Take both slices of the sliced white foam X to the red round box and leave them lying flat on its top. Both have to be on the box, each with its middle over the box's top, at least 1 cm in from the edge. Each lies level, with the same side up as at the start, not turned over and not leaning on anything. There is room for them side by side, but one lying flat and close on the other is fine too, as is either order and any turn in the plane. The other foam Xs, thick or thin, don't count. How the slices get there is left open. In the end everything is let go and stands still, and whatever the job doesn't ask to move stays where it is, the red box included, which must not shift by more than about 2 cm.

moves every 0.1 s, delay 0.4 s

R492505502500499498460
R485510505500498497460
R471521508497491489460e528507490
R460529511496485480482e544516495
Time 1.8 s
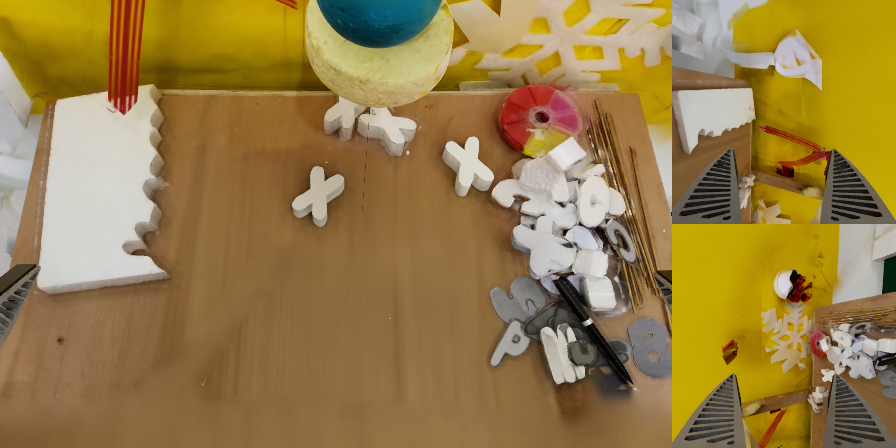C566 R565591293498538592500592462119e533590143 L439590292498537593498407537119e456593136

R452531515496482475491
R447532517496480473500
R447531518497479473500
R448531519497479472500
R449532519497480472500e506519543
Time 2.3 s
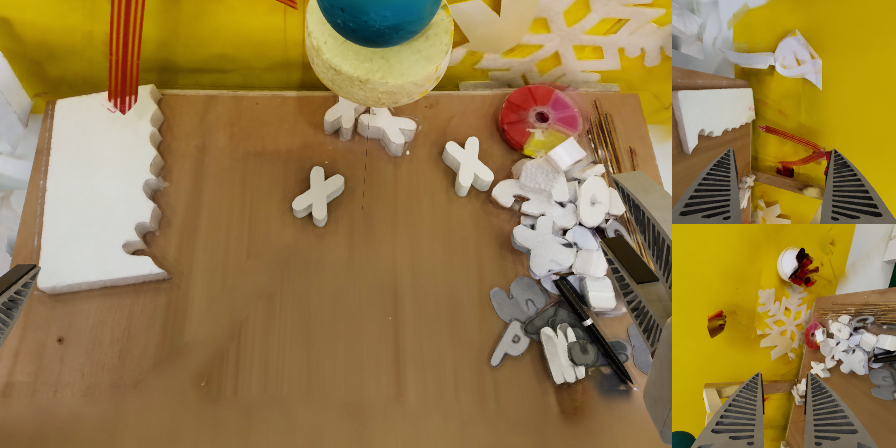C566 R552600297493542590524589460056e541593142 L439590292498537593498407537119e456593136

R450530520497480473500e495515547
R449530520497480474500
R449529521497480473500
R453530523497480472500e482504555
R455528526498480473500e474498555
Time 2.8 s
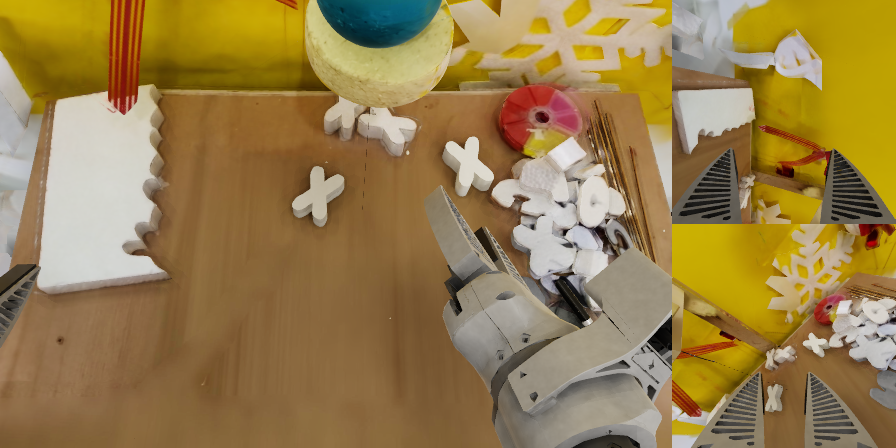C566 R521621304484556581577558475056e549602160 L439590292498537593498407537119e456593136

R457525525498482477500
R466522526498485480500
R482514525499490485500e483492536
R492508522500493489500e484492525
R494503510499496495500
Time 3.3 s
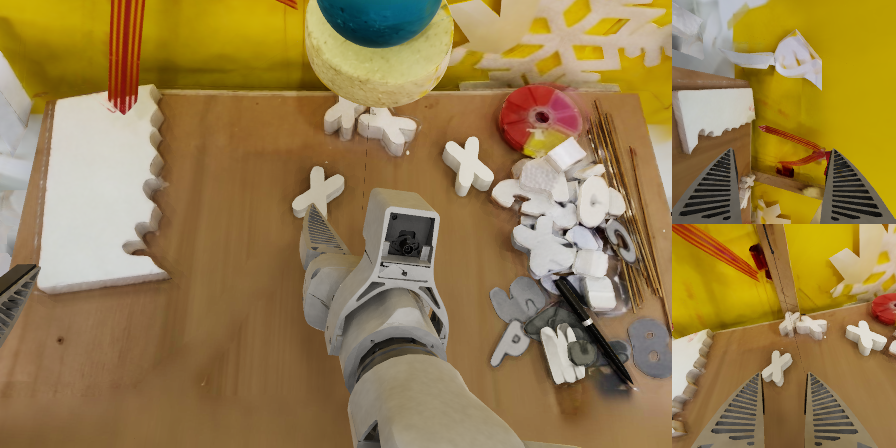C566 R496638313485568572599516505056e543605183 L439590292498537593498407537119e456593136

R498499505
R500498502
R502499502
R502499502
R502499502
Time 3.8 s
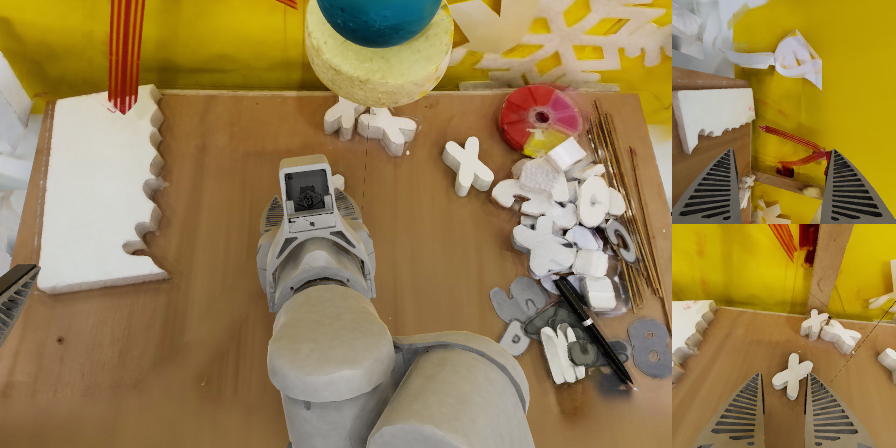C566 R491643320489571569599500516056e538602196 L439590292498537593498407537119e456593136

R502499501
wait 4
R500506502
R500513504
R500515503500501500500
R499514502e498500493
R498510500e495500492
R496509496
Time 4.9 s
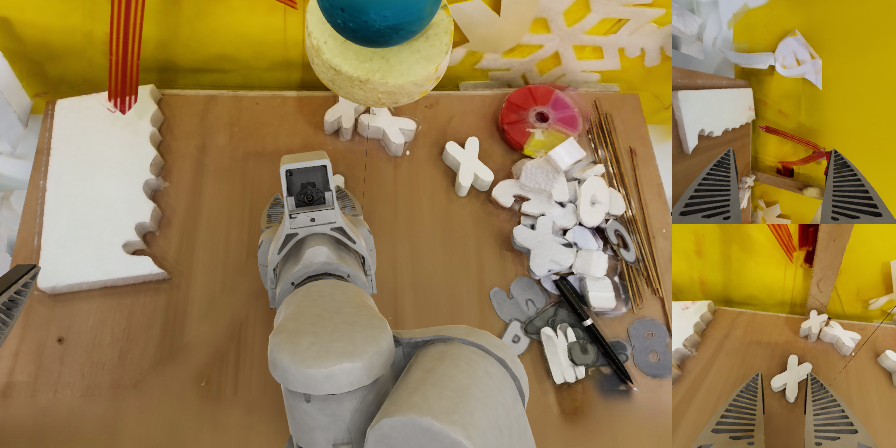C566 R491644321489571569599500516056e537602196 L439590292498537593498407537119e456593136

R498507497
R499505498
R499503498
R499503498
R499503498
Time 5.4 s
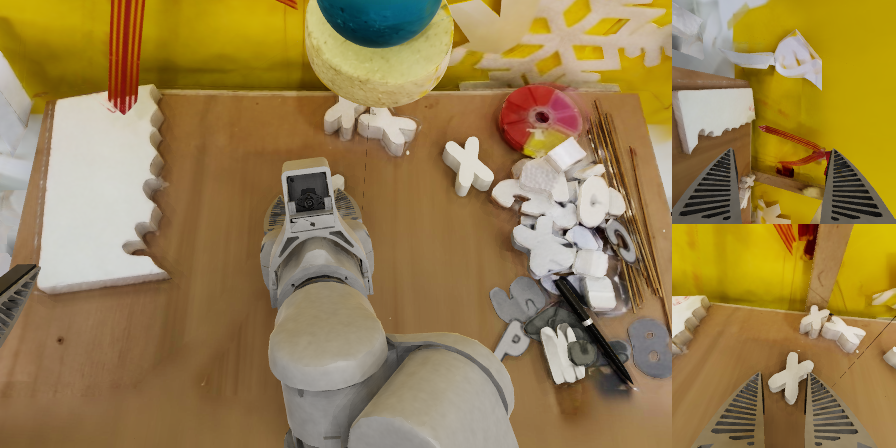C566 R491648322490571570599499515056e537602195 L439590292498537593498407537119e456593136

R499503498
R499502499
R500501499
hold
hold
hold
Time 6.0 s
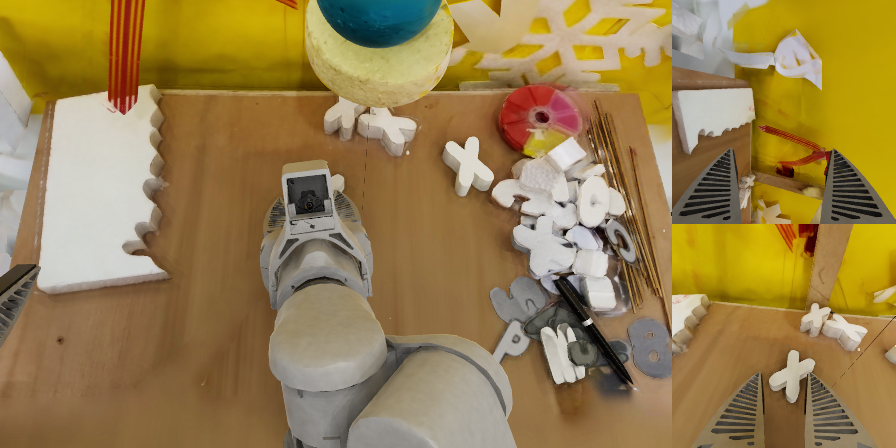C566 R491649322490571569599500515056e537602195 L439590292498537593498407537119e456593136

R500499500500500500474
R500499500500500500474
R500500500500500500490
hold
hold
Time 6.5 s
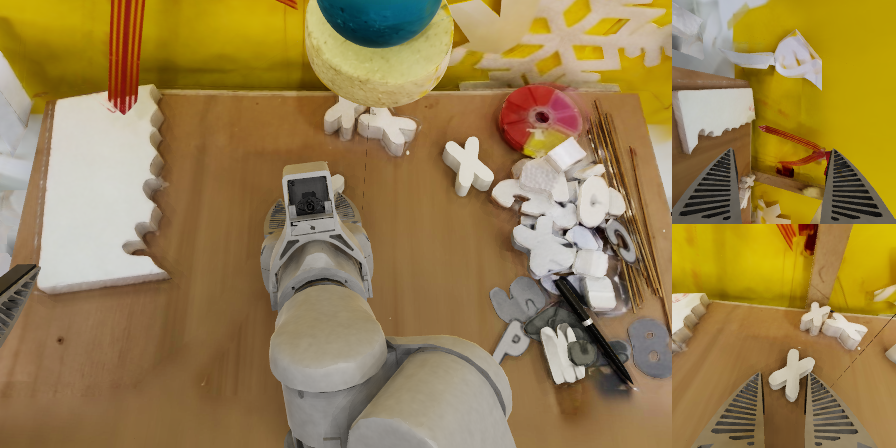C566 R491650322490571569599500515049e537602195 L439590292498537593498407537119e456593136

hold
R499490499500500500506
R499479498
R496476480502498501500
R494486481502498502500e501503483 Le500500500
R494493469501498501500e503504473
R514493463502498500500
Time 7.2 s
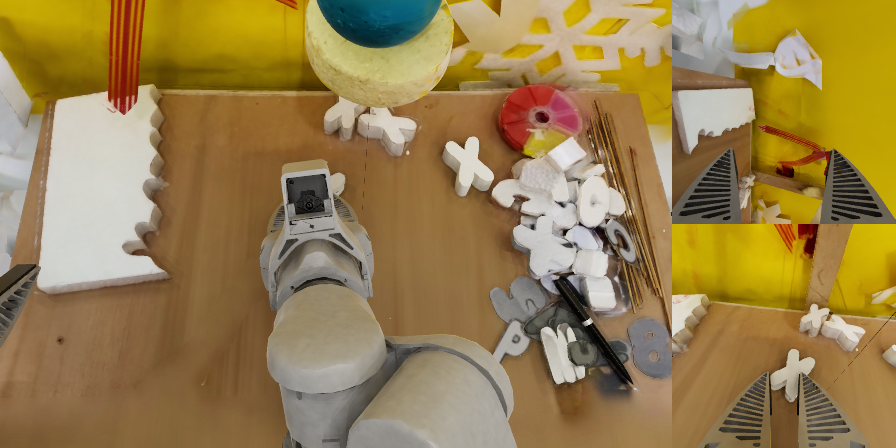C566 R492646322491571570599499515036e537603193 L439590292498537593498407537119e456593136

R533495458502497500500
R554501477501496500500
R566503496501496500500
R568500518502496499500e553505510
R562499529501496500500
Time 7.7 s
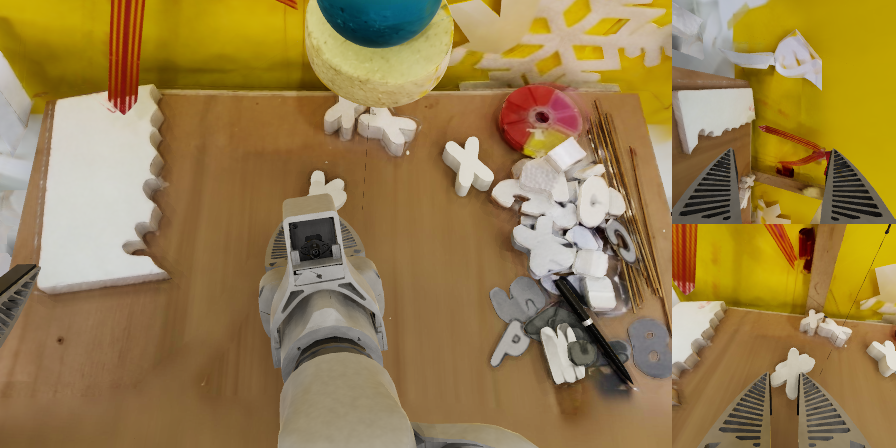C566 R494639309487568572598500518036e541604184 L439590292498537593498407537119e456593136

R557495541501496500500
R553494548500496499500e556490546
R552491554500497499500e557482550
R556488559501497498500
R555488559500497499500
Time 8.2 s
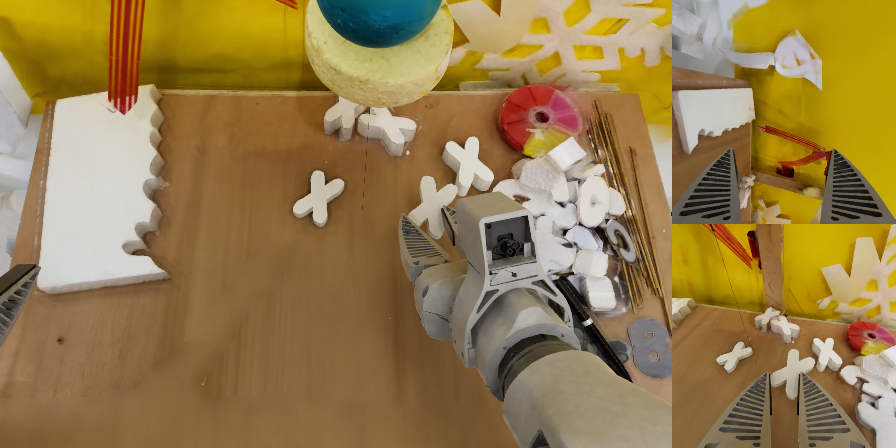C566 R528639316481566572597501524036e568606187 L439590292498537593498407537119e456593136

R556487559500498499500
R546499549500498498500
R537511538499499498500e524475526
R521516522498500499500e513485516
R512512512498500499500
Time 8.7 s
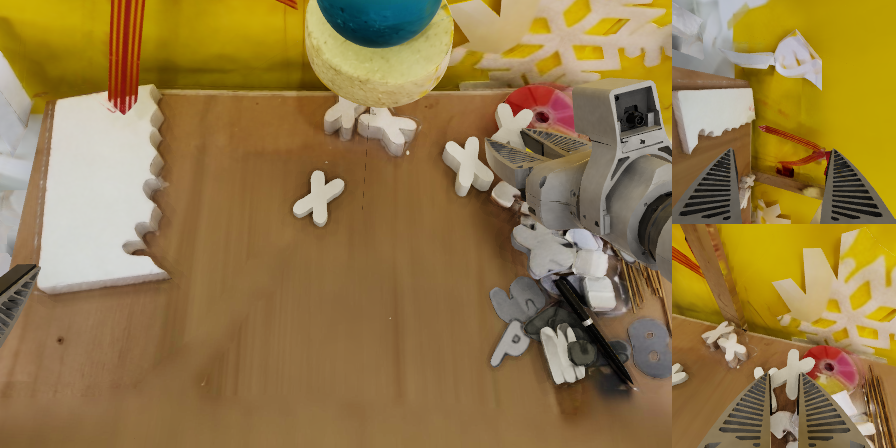C566 R550638339477568569595501531036e589598206 L439590292498537593498407537119e456593136

R502508505
R503503505
R501500504
R501499503
R501498502
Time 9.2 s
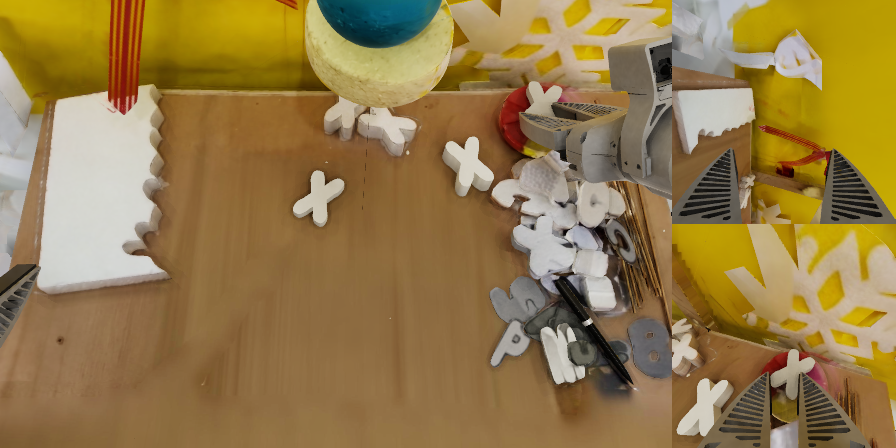C566 R561646351477572566594500533036e597590217 L439590292498537593498407537119e456593136

R500498502
R500497502
R500497502
R500498502
R500498502
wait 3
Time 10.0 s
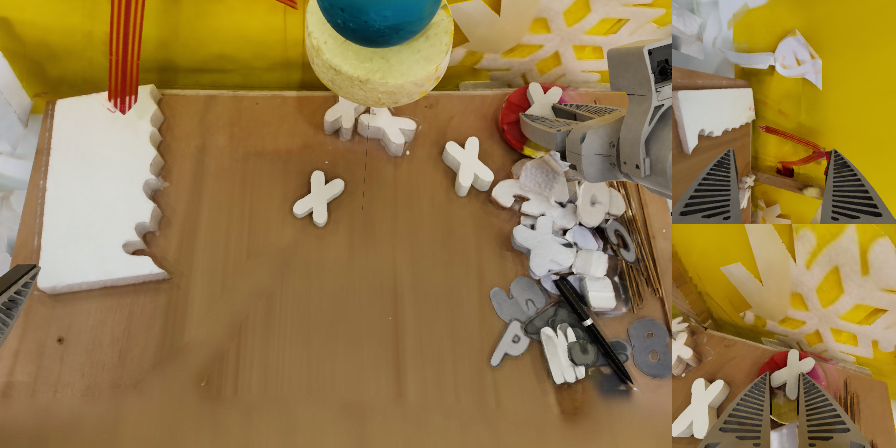C566 R561647351477572566594500533036e597590217 L439590292498537593498407537119e456593136

hold
R500500500500501500517
R500500500500501500517
R499491499500500500511
R499481498
R489473489500501501500
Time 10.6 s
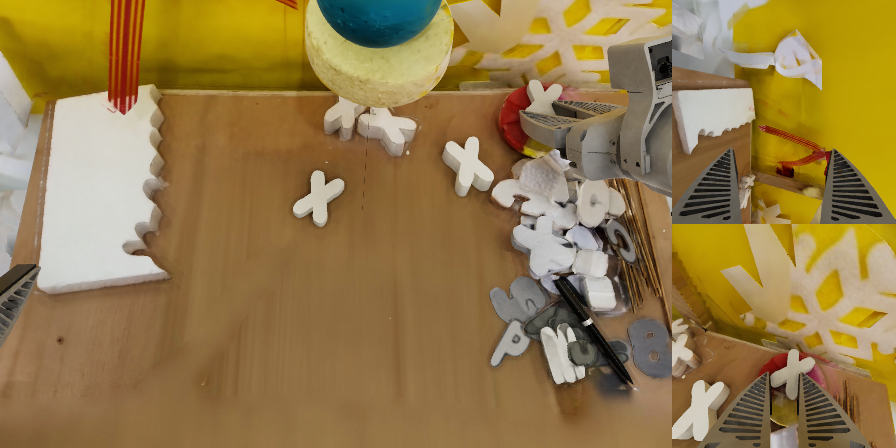C566 R562646352478571566595500532041e596589217 L439590292498537593498407537119e456593136

R479470480500502501500
R460490461499502501506
R448506449499503501506e479524471
R441513443498503501500e478524466
R446511445499503501500
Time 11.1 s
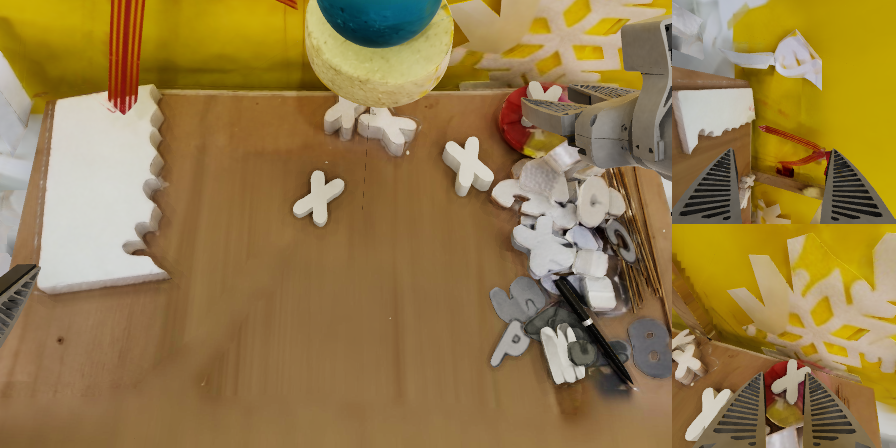C566 R559635349479570568595499530051e594591216 L439590292498537593498407537119e456593136

R444509448499502501500
R441511446498502501500
R436508453499503502500e453516468
R433507459499503502500e427512462
R435504480499504502500
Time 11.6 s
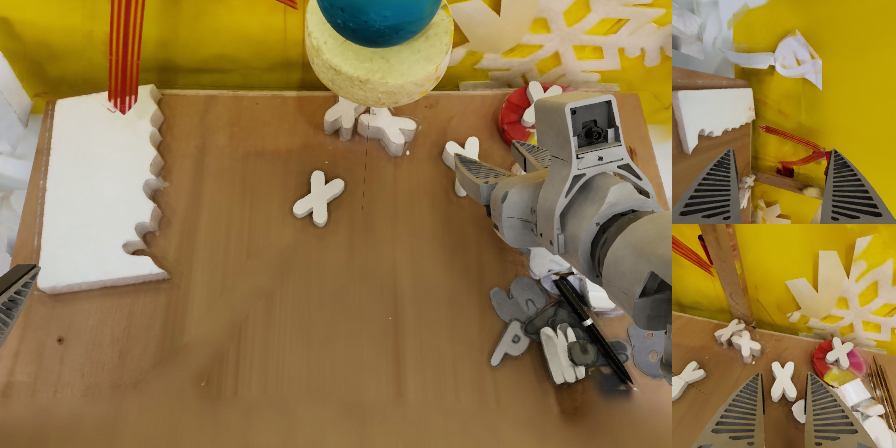C566 R536637325485570569597498524056e579601203 L439590292498537593498407537119e456593136

R426505489498503503500
R442510509499503502500
R459513523499503502500
R480511527e477492514
R488507522501502500500e480493508
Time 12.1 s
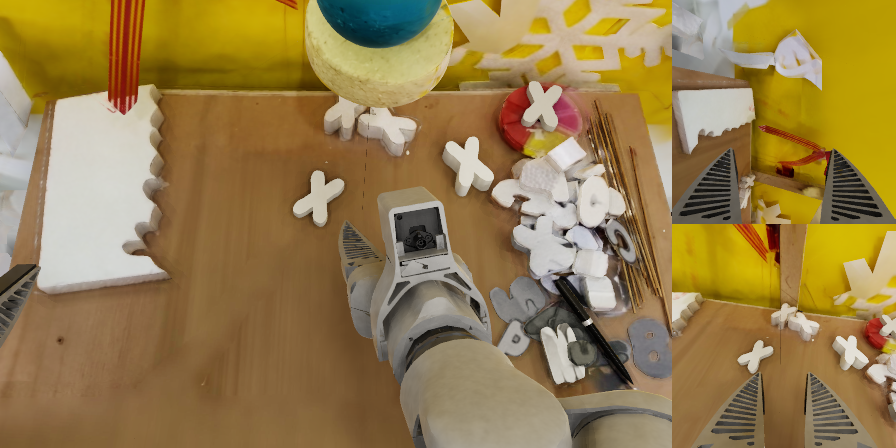C566 R507640311488571570598498519056e553606190 L439590292498537593498407537119e456593136

R494504509
R497500503
hold
hold
hold
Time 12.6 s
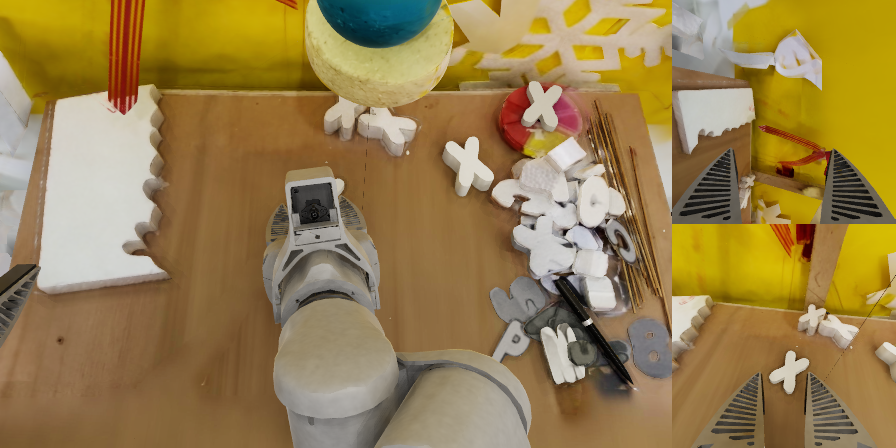C566 R492646319490571570599499515056e539603194 L439590292498537593498407537119e456593136

R499505505
R498511508
R500513507
R501512504
R501509502e496499496
R501506501e493499495
R500506496
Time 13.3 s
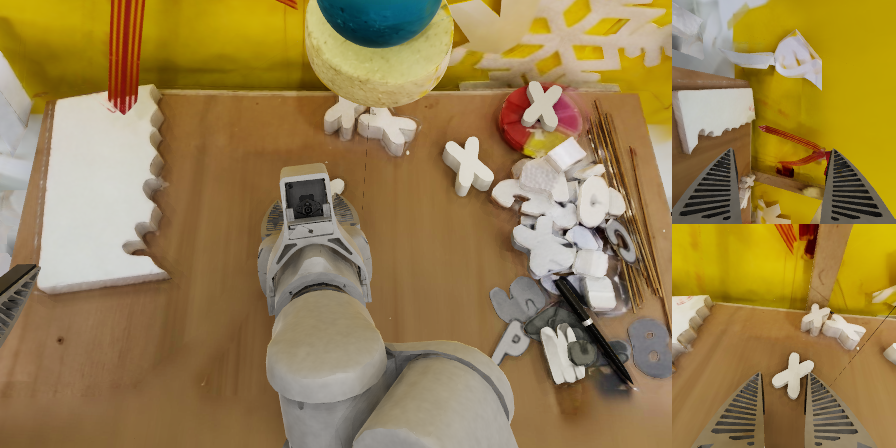C566 R491648321489571570599500515056e538603195 L439590292498537593498407537119e456593136

R501505496
R502504497
R502504498
R502504498
R502503498
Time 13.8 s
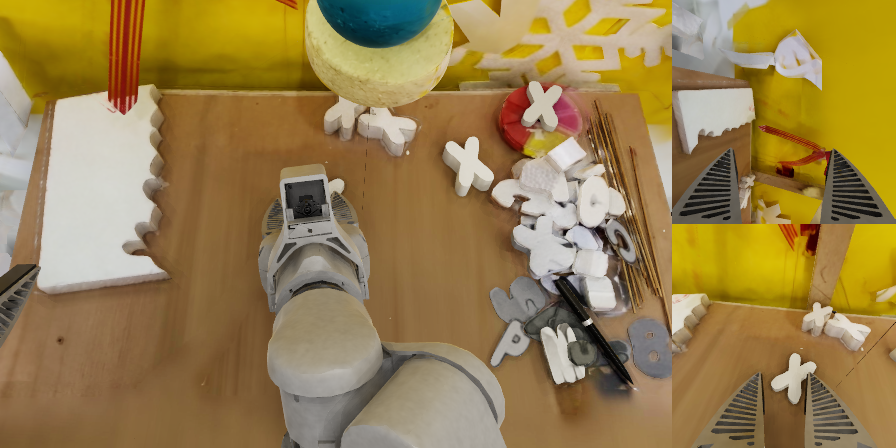C566 R490651323489570570599500515056e538603194 L439590292498537593498407537119e456593136

R501502498
hold
hold
hold
hold
R500499500500499500474
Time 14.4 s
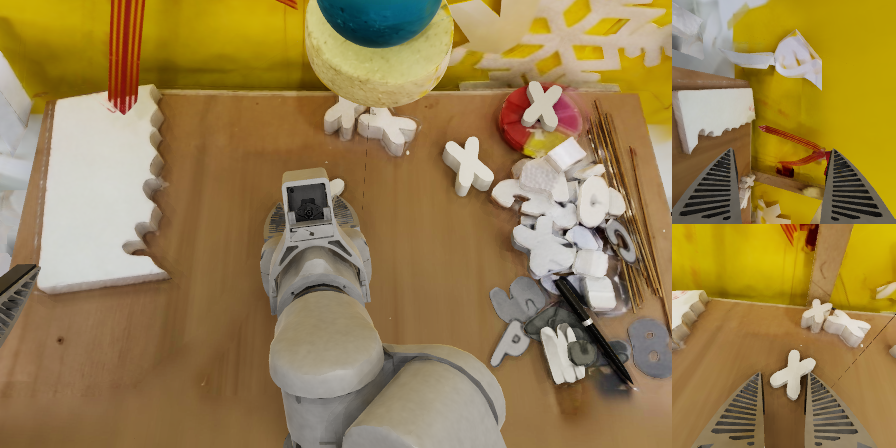C566 R491652322490571570599500515056e538603194 L439590292498537593498407537119e456593136

R500499500500499500474
R500500501500500500490
hold
hold
hold
R500489500500500501506
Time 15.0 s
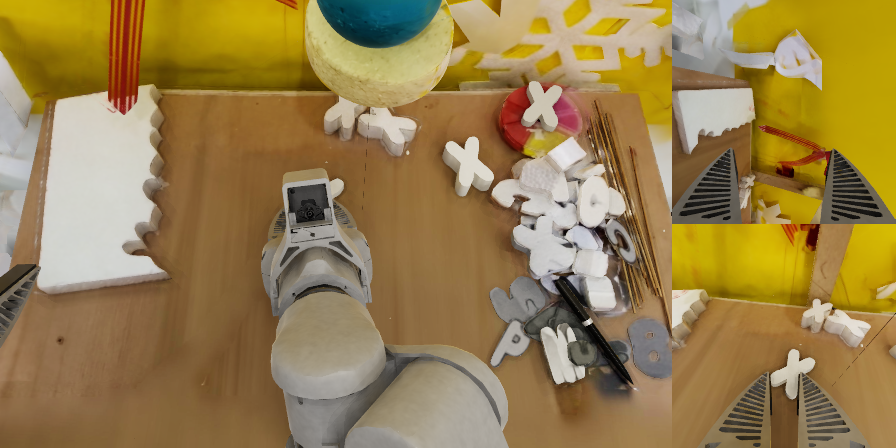C566 R491652322489571570599499516035e538603194 L439590292498537593498407537119e456593136

R500480499
R495474481501498501500
R494484482e499501486 Le500500500
R492488470501498500500
R509488461502497500500
R526491454502496501500
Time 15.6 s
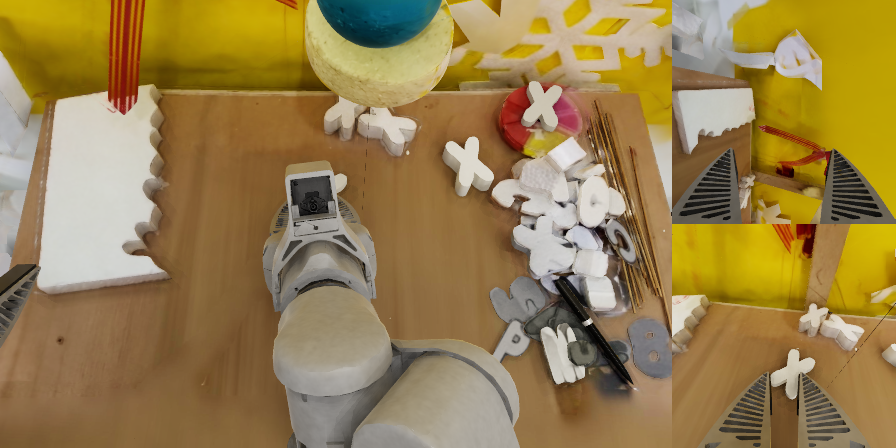C566 R492647321490571570599500515035e537603193 L439590292498537593498407537119e456593136

R551499473502496500500
R564503491501496500500
R567501512501496499500e552506506
R561500524501496499500
R556497537501496499500
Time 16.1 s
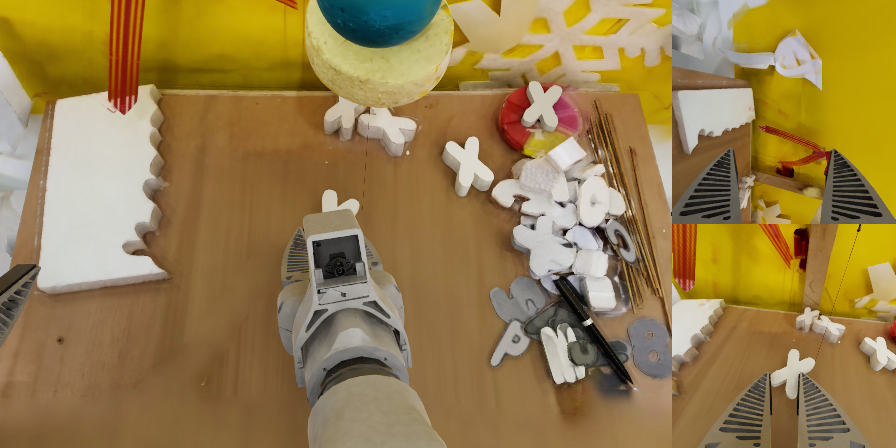C566 R498639307485567573598501519035e544605182 L439590292498537593498407537119e456593136

R552495545501496499500
R550492550500496499500e556485548
R550491553500496499500e558477549
R556489557500497498500
R555489556499497498500
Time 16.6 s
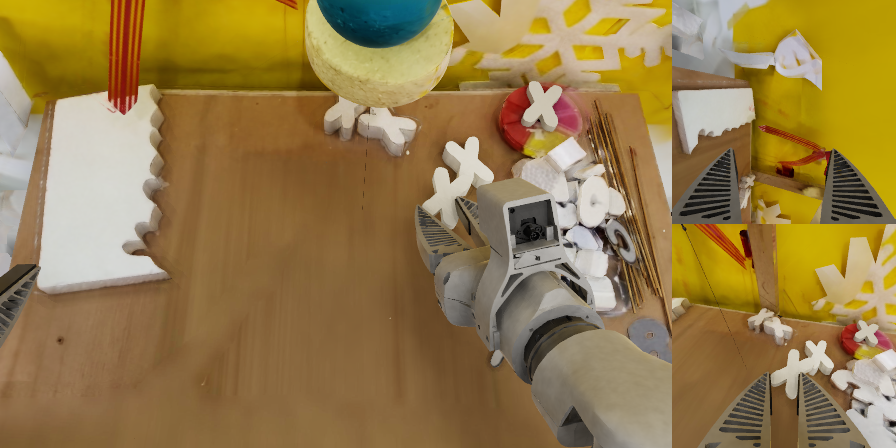C566 R532639320480566572597501526035e572605190 L439590292498537593498407537119e456593136

R546496548499498498500
R541503541499498498500e527471531
R525509525498499498500e517480520
R517509515498501498500
R502509505
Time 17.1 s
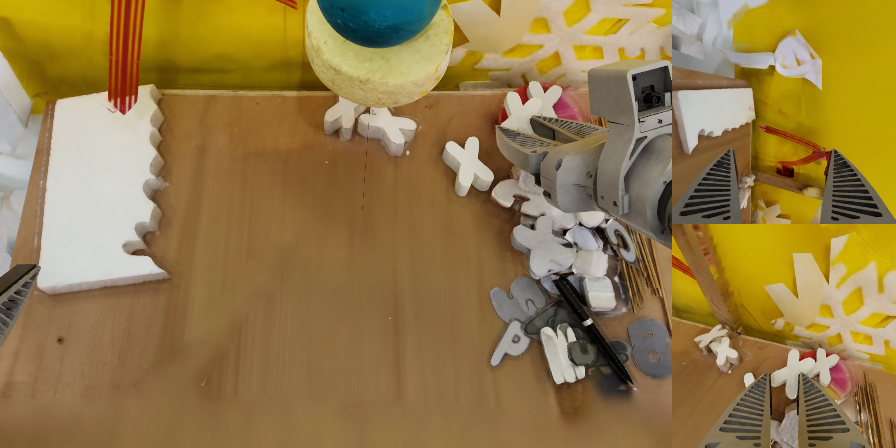C566 R553638343476568569595501532035e591596209 L439590292498537593498407537119e456593136

R500506502
R499503501
hold
hold
hold
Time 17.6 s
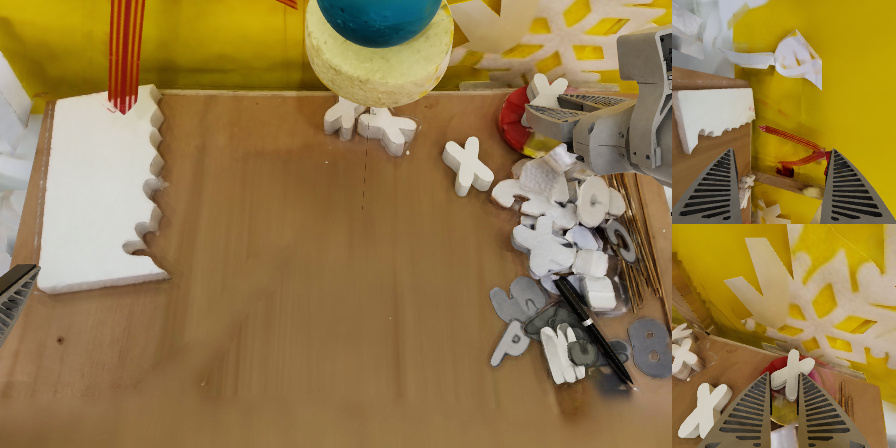C566 R562643352477571566595500533035e597589217 L439590292498537593498407537119e456593136

R499501500500499500520
R499500500500499500520
R502488500501500500513
R501477499
R503467486503500501535
R506461474504499502534e523494477
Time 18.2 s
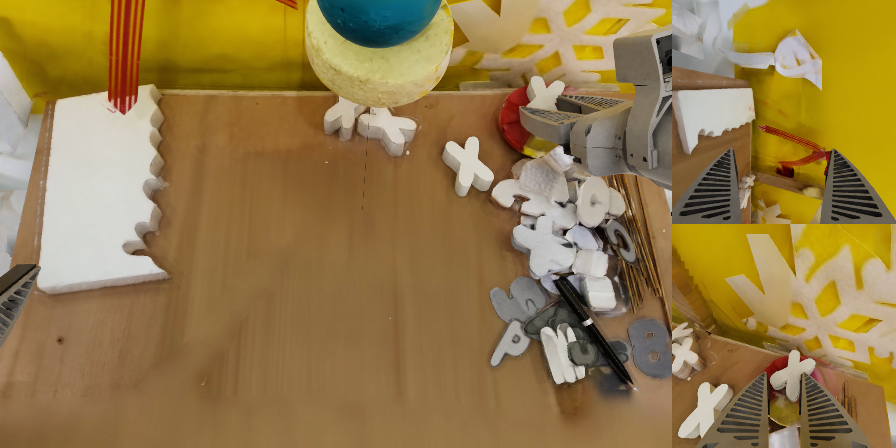C566 R561643352476571566594500533047e597589217 L439590292498537593498407537119e456593136

R506476470502499501518e524493475
R506488475
R501496485
R499502492
R498504496
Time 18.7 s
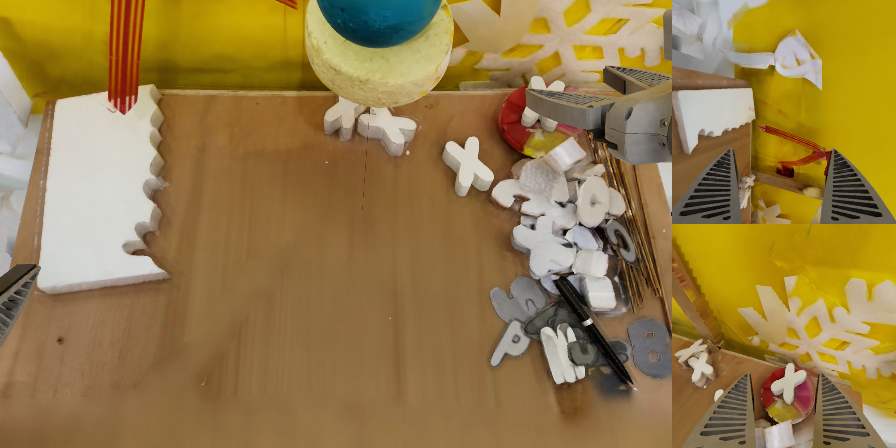C566 R564627347476567571595500533086e602588214 L439590292498537593498407537119e456593136

R498502497
R498502497
R498502497
R499502497
R499502498
